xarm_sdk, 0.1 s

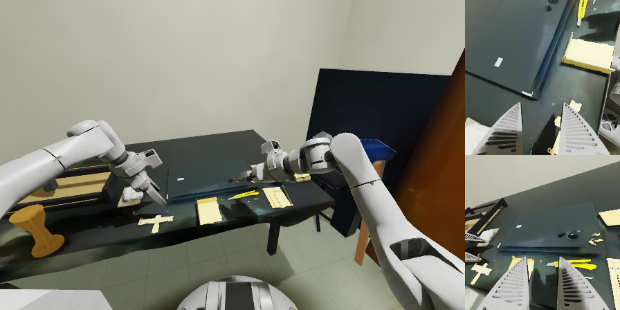R 383 -20 148, 57 54 -62, 44 -84 -33, 57. L 363 318 79, 34 -24 -91, -81 -57 -16, 75. Base. Camera -242 24 578, 89 0 -46, 0 -100 0
right.set_servo_cartesian([382.6, -19.8, 147.8, -152.1, -45.8, 6.9])
right.set_gripper_position(407)
left.set_servo_cartesian([363.4, 317.8, 78.6, -170.2, -22.7, -58.8])
left.set_gripper_position(533)
base.move(0.0, 0.0, 0.0)

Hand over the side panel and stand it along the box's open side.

right.set_servo_cartesian([371.5, -3.7, 148.3, -150.5, -44.5, 8.2])
right.set_gripper_position(367)
left.set_servo_cartesian([353.4, 324.5, 74.5, -171.1, -20.0, -61.5])
left.set_gripper_position(495)
